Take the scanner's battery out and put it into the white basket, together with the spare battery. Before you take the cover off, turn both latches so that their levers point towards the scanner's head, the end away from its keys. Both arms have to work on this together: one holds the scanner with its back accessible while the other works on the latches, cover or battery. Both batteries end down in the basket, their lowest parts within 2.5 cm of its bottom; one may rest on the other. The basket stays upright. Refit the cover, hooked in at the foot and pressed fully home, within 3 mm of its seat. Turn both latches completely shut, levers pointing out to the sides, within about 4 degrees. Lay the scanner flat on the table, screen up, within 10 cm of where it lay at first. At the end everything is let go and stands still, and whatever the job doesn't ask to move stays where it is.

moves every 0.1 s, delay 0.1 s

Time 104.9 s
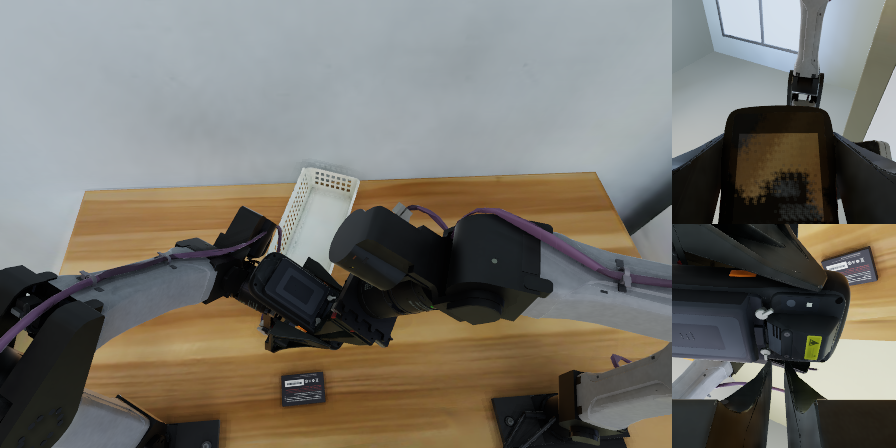C558 R500632287452586518578551463009 L507637291590512458542503591075

R497502504
R498502504
R499502504
R499501504
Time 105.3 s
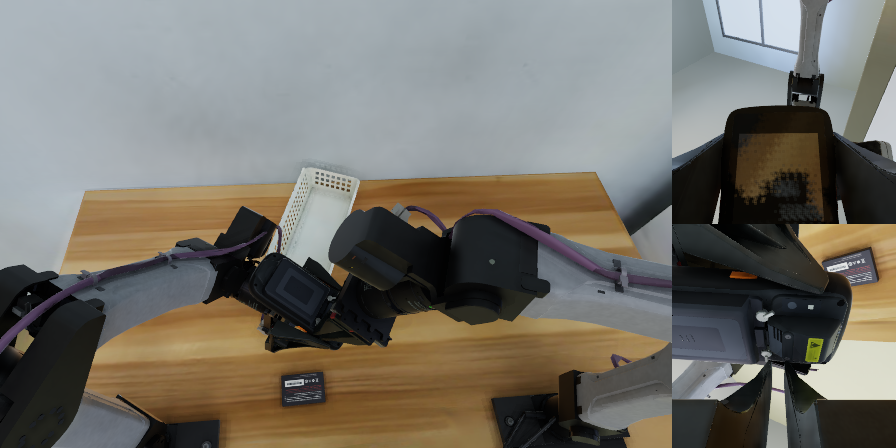C558 R500632287452586517578551463009 L507638291590513458542503591075

R498501504
R498500504 L499498500
R498500504 L499498500
R499500504 L500498499
R499500504 L500497499
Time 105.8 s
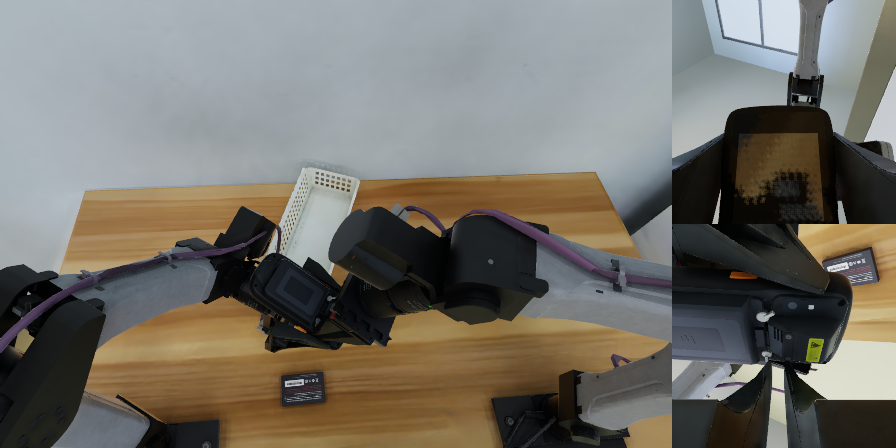C558 R499632287451586517578551463009 L507638291590513459541502591075

R500500503 L500498500
R500500503 L500498500
R500500502 L500498499
R500500502 L500498499
R500500502 L500498499
